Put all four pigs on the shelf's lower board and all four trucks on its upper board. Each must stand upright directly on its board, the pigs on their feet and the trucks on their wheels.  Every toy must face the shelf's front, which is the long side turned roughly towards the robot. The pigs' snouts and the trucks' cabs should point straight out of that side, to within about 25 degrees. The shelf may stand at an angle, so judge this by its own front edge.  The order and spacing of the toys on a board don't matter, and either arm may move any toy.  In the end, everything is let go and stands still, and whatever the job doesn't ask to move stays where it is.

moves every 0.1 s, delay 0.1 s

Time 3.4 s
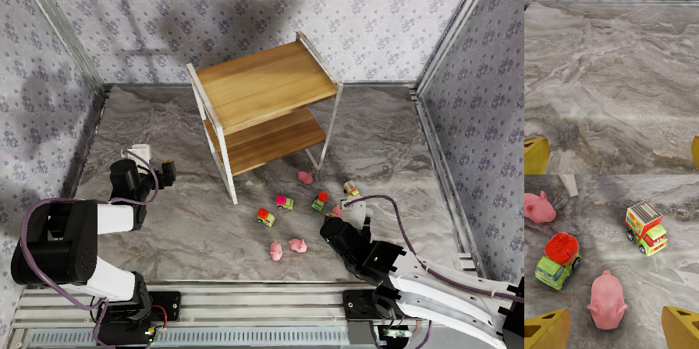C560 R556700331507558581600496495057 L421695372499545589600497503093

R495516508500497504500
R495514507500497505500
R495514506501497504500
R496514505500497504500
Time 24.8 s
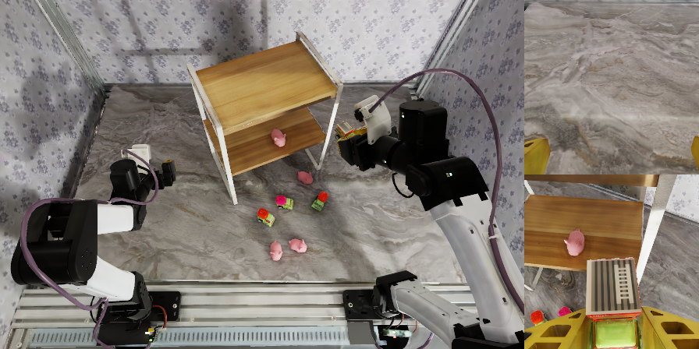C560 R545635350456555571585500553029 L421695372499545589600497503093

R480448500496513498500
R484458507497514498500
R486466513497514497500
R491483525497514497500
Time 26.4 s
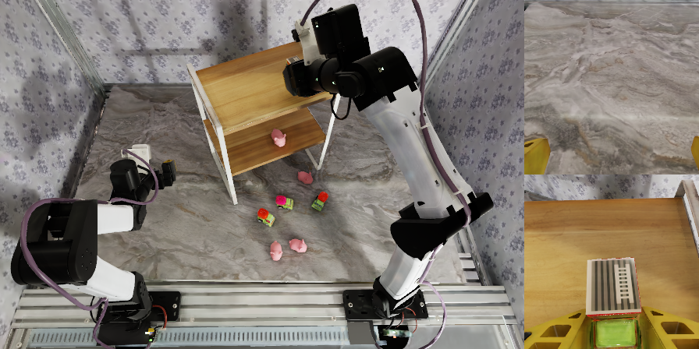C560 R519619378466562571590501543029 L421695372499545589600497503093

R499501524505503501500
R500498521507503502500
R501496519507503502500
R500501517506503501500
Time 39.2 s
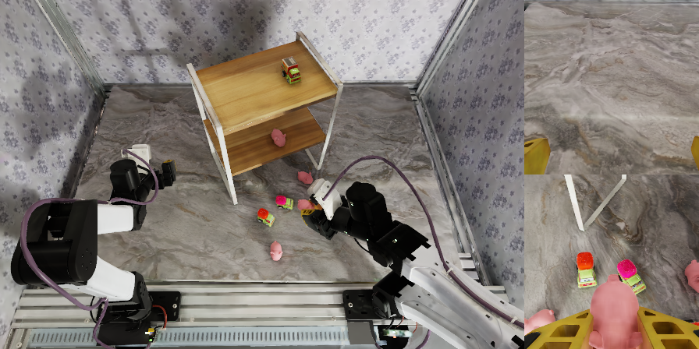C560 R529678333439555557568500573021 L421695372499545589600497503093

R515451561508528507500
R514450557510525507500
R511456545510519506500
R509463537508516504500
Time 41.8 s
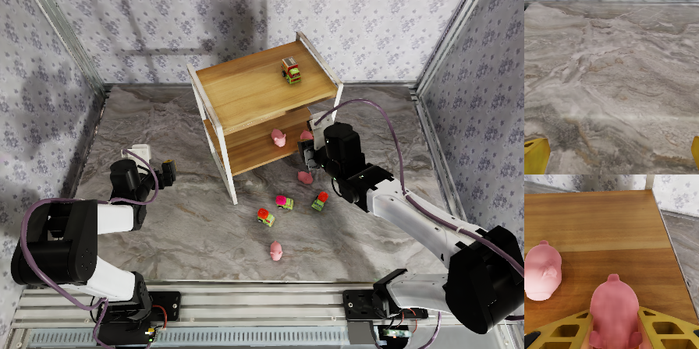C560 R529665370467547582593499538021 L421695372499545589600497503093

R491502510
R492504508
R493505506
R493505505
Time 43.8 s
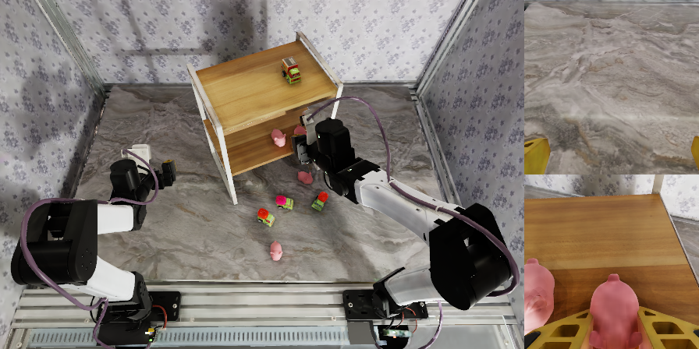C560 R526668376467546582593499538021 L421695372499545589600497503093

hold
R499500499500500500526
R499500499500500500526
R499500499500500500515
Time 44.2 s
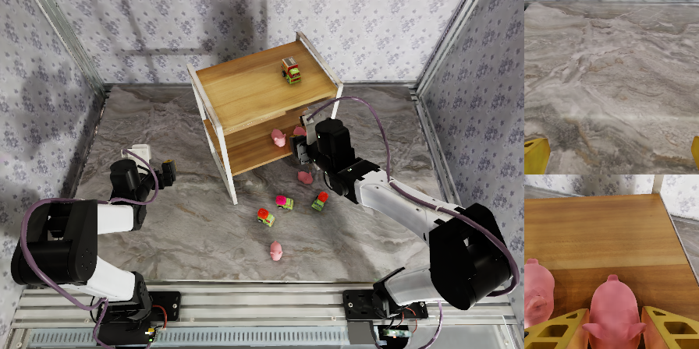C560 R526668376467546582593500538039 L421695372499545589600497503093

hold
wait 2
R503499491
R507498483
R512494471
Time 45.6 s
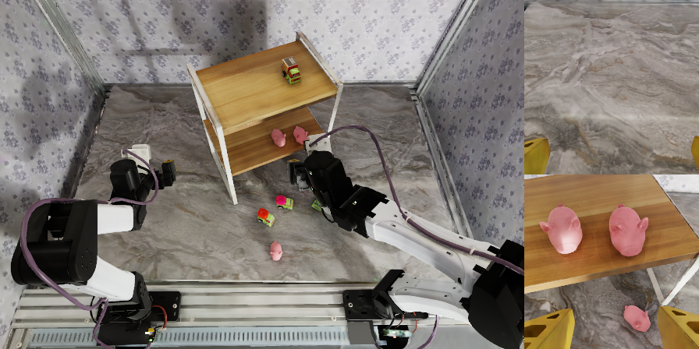C560 R528669355482550585598504519052 L421695372499545589600497503093

R538553467496539494500
R537545471499536494500
R533535474501534495500
R530526476502531495500
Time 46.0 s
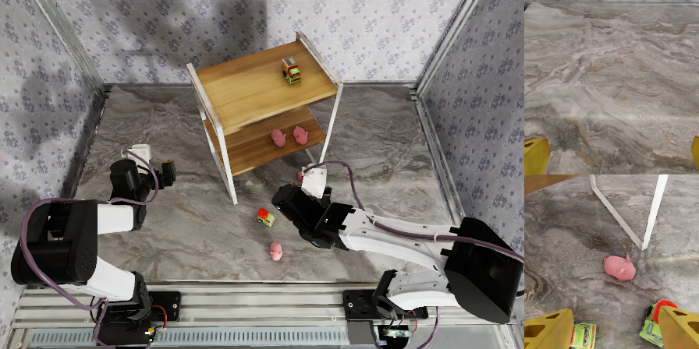C560 R531686344509556582599502488053 L421695372499545589600497503093

R526519478502529495500
R521508483504526496500
R520503486504522495500
R522496490504516494500
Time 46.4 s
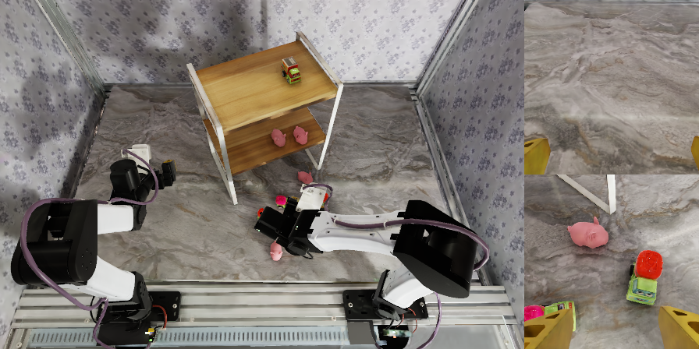C560 R533697337529558576592504462053 L421695372499545589600497503093

R521490494503510492500
R519487497503506491500
R515486499502503490500
R514487500502501489500
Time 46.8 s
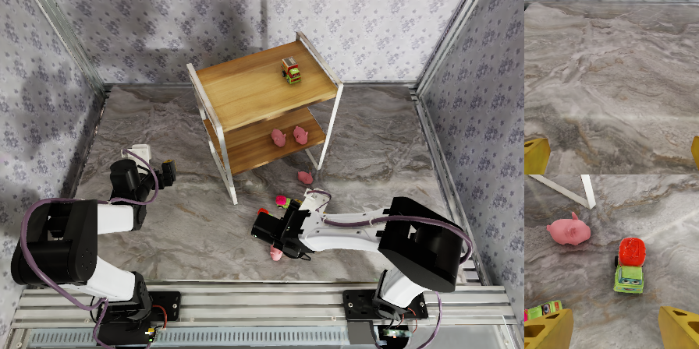C560 R535698336533559574589507454053 L421695372499545589600497503093

R513487500502500488500
R513489499501500489500
R513493498499500490500
R511496497498500491500
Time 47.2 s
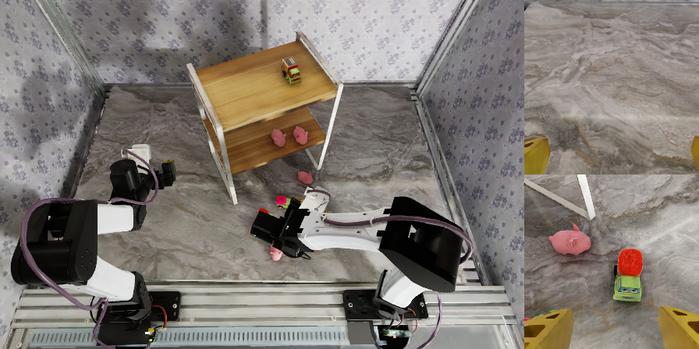C560 R535695337536555575588506454053 L421695372499545589600497503093

R509499497498500493500
R506500497498500496500
R504501498
R502501499
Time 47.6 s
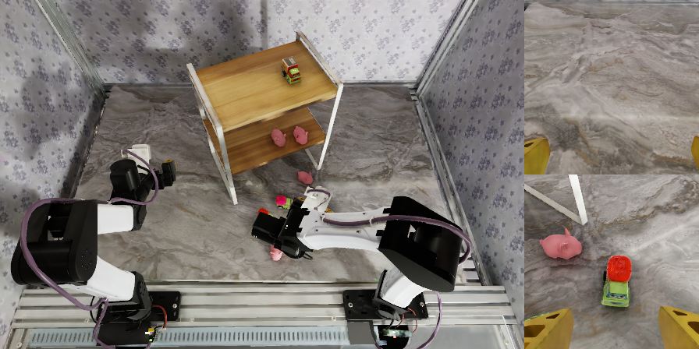C560 R538694336539553575589500454053 L421695372499545589600497503093

hold
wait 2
R502506504499504500496
R503510508499508500500
R506519514499513500493
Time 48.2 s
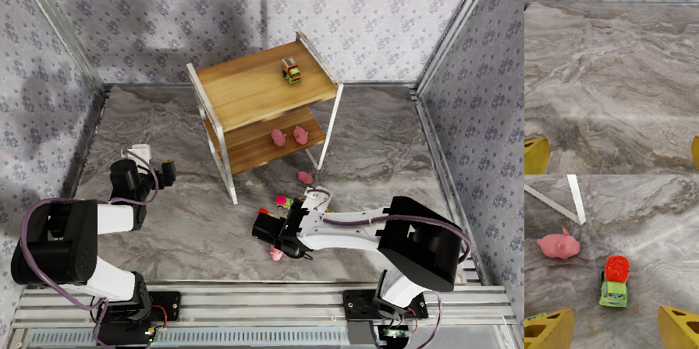C560 R538695336541553574588498453050 L421695372499545589600497503093

R508522518500515501493
R508517514500513502495
R507515511501508503500
R505514510501505504500
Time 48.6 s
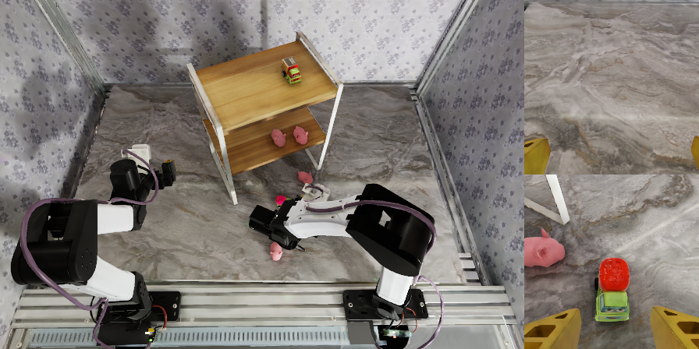C560 R540701340550553569582496443043 L421695372499545589600497503093

R504513509501504504500
R504515509501503503500
R504516507
R504515506
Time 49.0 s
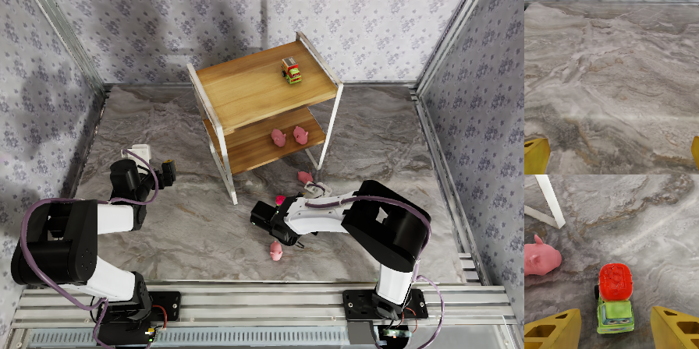C560 R541703343551553568580499440043 L421695372499545589600497503093

R505515505
R505514506
R505513505
R505513505
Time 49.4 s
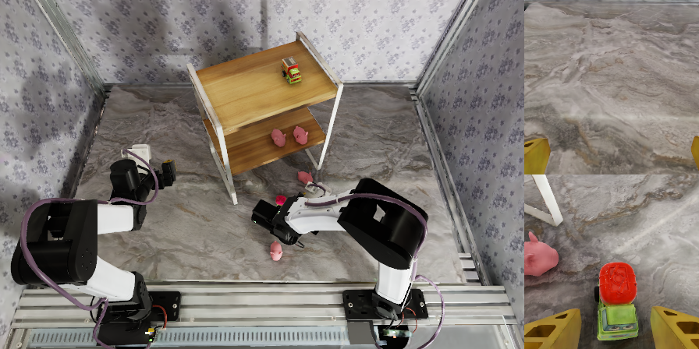C560 R542705344551553567580499440043 L421695372499545589600497503093

R505514505
R505512505
R504510504
R503508503
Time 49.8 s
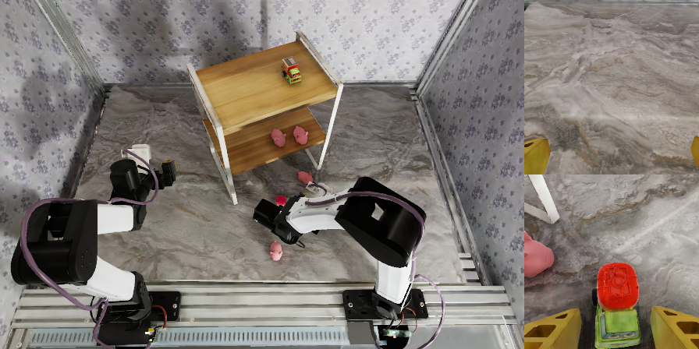C560 R542707345551553567580499440043 L421695372499545589600497503093

R503507502
R503507501
R504507501
R503506501
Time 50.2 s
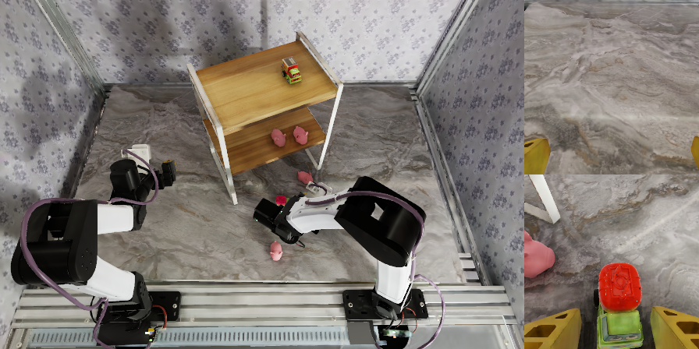C560 R542708345551553567580499440043 L421695372499545589600497503093

R502504501
R500502501
hold
hold
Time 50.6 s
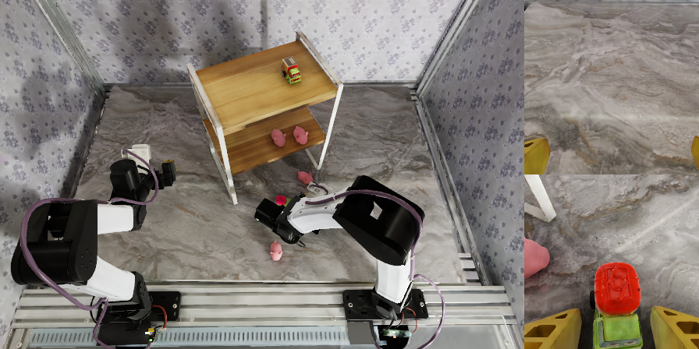C560 R543708345551553567580499440043 L421695372499545589600497503093

hold
hold
R501500499499500500495
R501500499499500500495
R500500499499500500493
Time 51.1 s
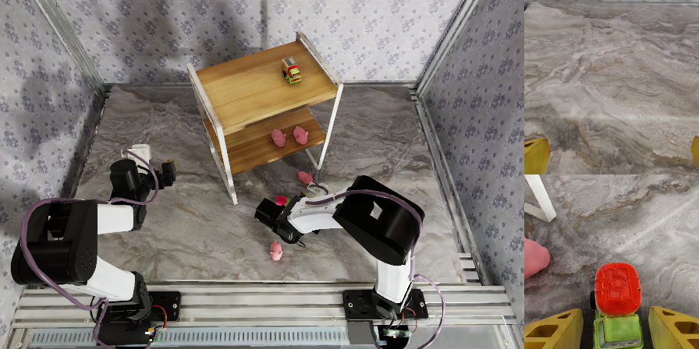C560 R543709345551553567580499440040 L421695372499545589600497503093

R500500500499500500493
R500500500500500500493
R500500500500500500493
R499500499500500500493
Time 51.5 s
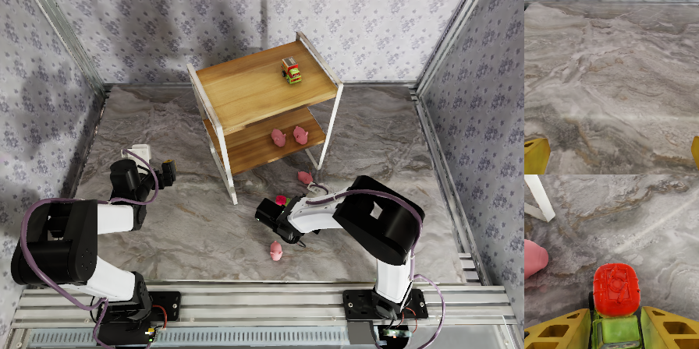C560 R543709345551553567580499440030 L421695372499545589600497503093

R499500499500500500493
R499500500500500500495
R499500500500500500495
R499489499500500500506
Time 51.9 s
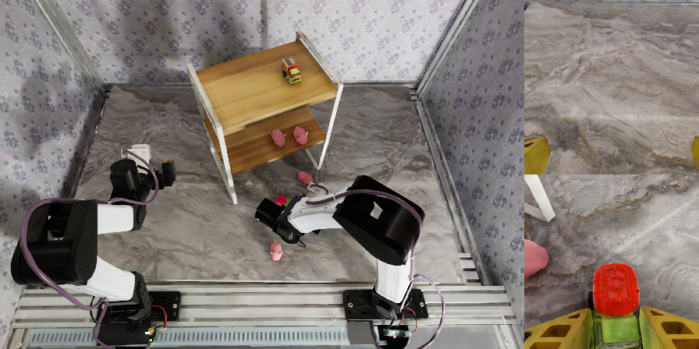C560 R543709345551553567580499440029 L421695372499545589600497503093

R498479498
R495457497500498500500
R491436497501496502500
R485420497502491503500
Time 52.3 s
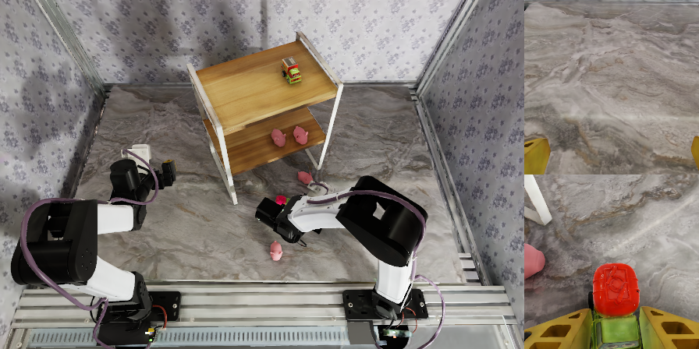C560 R544704345552554566580497440029 L421695372499545589600497503093

R483417494501487500500
R484421491500484497500
R485423491499483495500
R485422491499482494500
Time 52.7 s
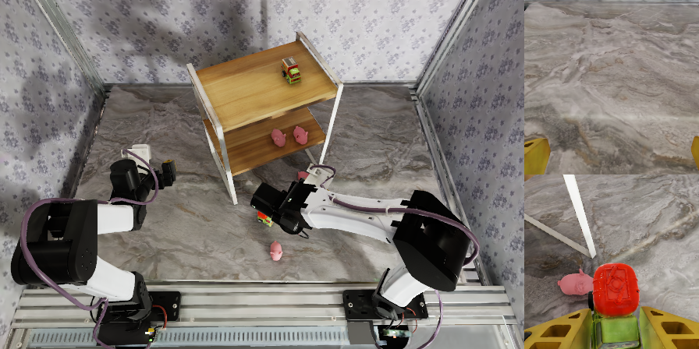C560 R537681345542554573586503449029 L421695372499545589600497503093

R484420492500481495500
R484420492500479495500
R484421491500479496500
R482421491500478496500
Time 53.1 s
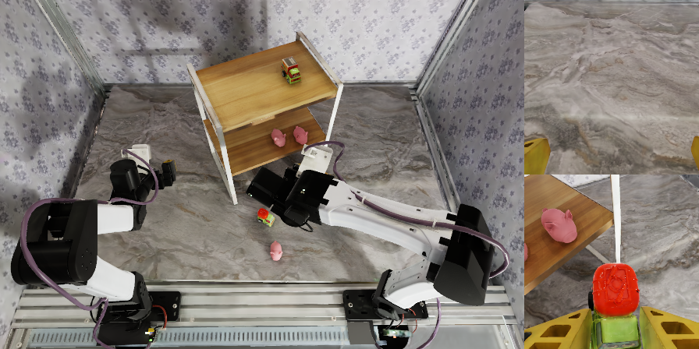C560 R531659344529552580594502465029 L421695372499545589600497503093

R480422491500477497500
R479424491500475497500
R478425491499473498500
R478431494499471498500
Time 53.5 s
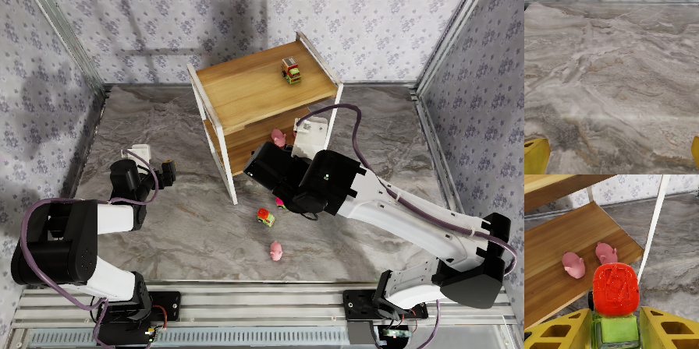C560 R523636344513552585599500485029 L421695372499545589600497503093

R476437496499470498500
R476453502499470498500
R475463508498470498500
R475477518499471498500
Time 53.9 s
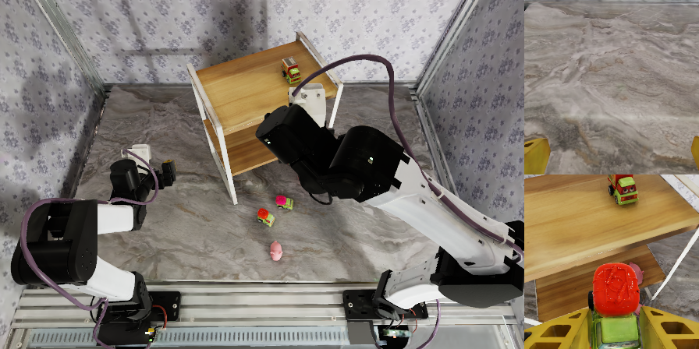C560 R518618343491553584599499511029 L421695372499545589600497503093

R471482524500472501500
R467486530502477504500
R463482536504483507500
R462479540506487509500
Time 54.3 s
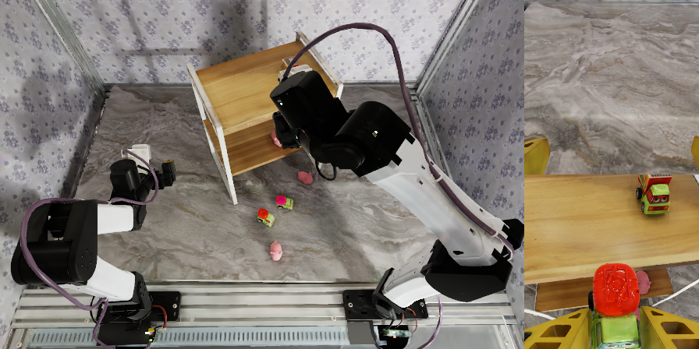C560 R514620351480561577595493530029 L421695372499545589600497503093

R464477542507490510500
R467476543507493511500
R469475542508494511500
R471478539508495511500
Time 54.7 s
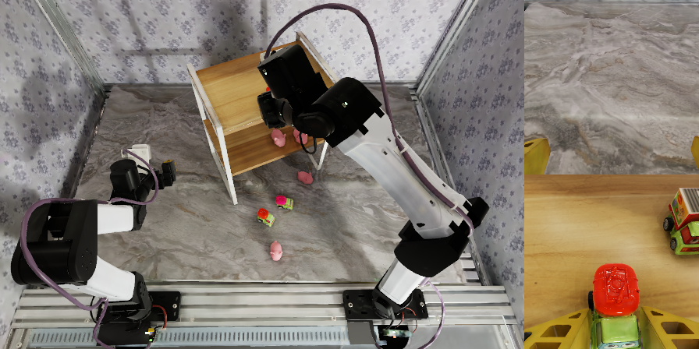C560 R507622364476562574593494535029 L421695372499545589600497503093

R475481533508495510500
R478480527508496510500
R481481521509496510500
R484482516509496510500
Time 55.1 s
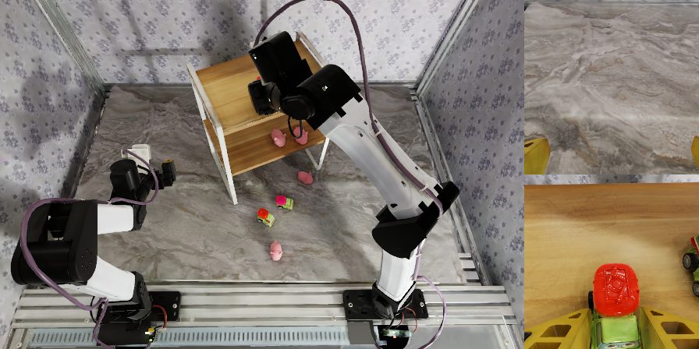C560 R502624373475563574593494536029 L421695372499545589600497503093

R486484513508497509500
R487488511507497509500
R489490508506497508500
R490493507506497507500
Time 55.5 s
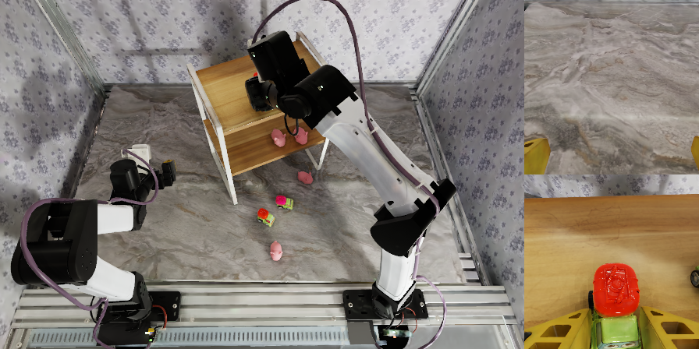C560 R501625376473559576593496536029 L421695372499545589600497503093

R493494502504497505500
R495496500503497504500
R495499499502496503500
R496499498501496503500
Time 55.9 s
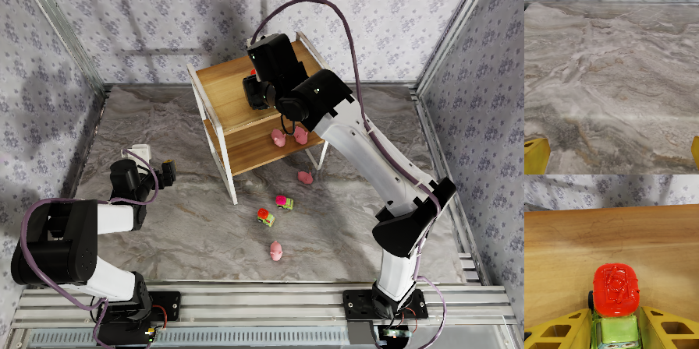C560 R499625378471556578593498536029 L421695372499545589600497503093

R497499497501496502500
R497499497500497502500
R497499497500497502500
R497499497500497501500
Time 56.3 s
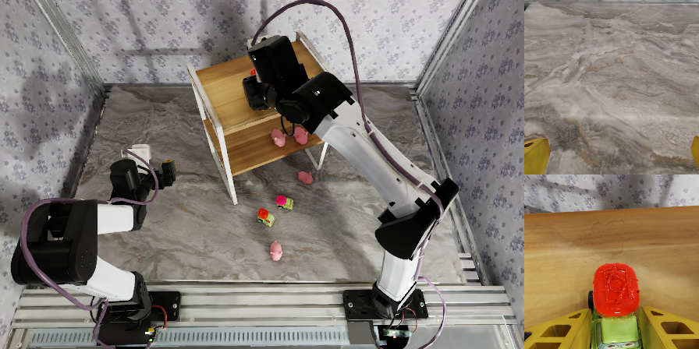C560 R499625379471555578593498536029 L421695372499545589600497503093

R497499497500497501500
R497499497500497501500
R498499497500497501500
R498499497
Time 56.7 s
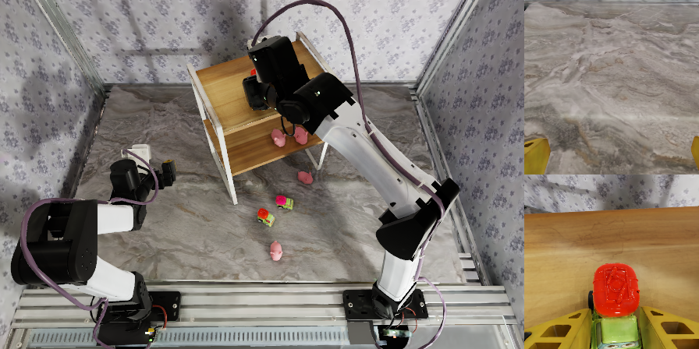C560 R499625379470554578593498537029 L421695372499545589600497503093

R498499497
R498499498
R498499499
hold
